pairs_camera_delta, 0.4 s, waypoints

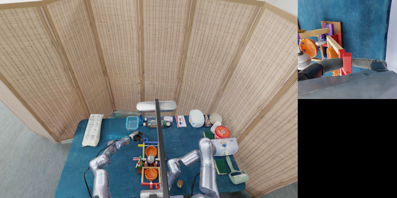R 72 597 1005, 2 2 100, -4 100 -2, 14, tips -10 102 112, -23 124 133, -28 81 85, -45 83 78, -63 85 72. L -37 337 1262, 96 28 6, 7 -41 91, 17, tips -6 94 115, 14 116 145, 16 84 79, 34 90 74, 51 88 66. Camera 1247, 0 -69 -72

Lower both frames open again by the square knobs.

R: position x=-2 y=+0 z=+0 rotation rx=-0.7 ry=-0.7 rz=-0.9 grip=-3 thumb thumb_x=+0 thumb_y=+0 thumb_z=+0 index index_x=+0 index_y=+0 index_z=+0 little little_x=+0 little_y=+0 little_z=+0 | L: position x=-12 y=+0 z=+3 rotation rx=-0.1 ry=-1.1 rz=-0.5 grip=-5 thumb thumb_x=+0 thumb_y=+0 thumb_z=+0 index index_x=+0 index_y=+0 index_z=+0
